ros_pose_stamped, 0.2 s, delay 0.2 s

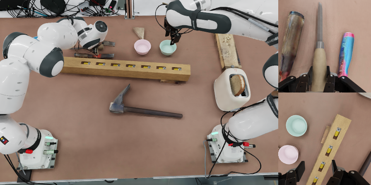R 475 -214 311, 0 0 -100, -95 -31 0, 62. L 672 276 19, 32 35 -88, 94 2 35, 32. Camera -200 -24 1073, 43 -2 -90, -3 -100 1
right_pose: {position: {x: 0.4753, y: -0.2138, z: 0.3113}, orientation: {x: -0.810, y: 0.587, z: 0.000, w: 0.001}}
right_gripper: {position: 0.0621}
left_pose: {position: {x: 0.6717, y: 0.2762, z: 0.0195}, orientation: {x: -0.654, y: -0.716, z: -0.246, w: 0.000}}
left_gripper: {position: 0.0325}

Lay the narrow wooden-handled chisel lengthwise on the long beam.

right_pose: {position: {x: 0.4755, y: -0.2136, z: 0.3112}, orientation: {x: -0.810, y: 0.586, z: 0.001, w: 0.001}}
right_gripper: {position: 0.0623}
left_pose: {position: {x: 0.6587, y: 0.2826, z: 0.0195}, orientation: {x: -0.653, y: -0.716, z: -0.249, w: 0.002}}
left_gripper: {position: 0.0000}
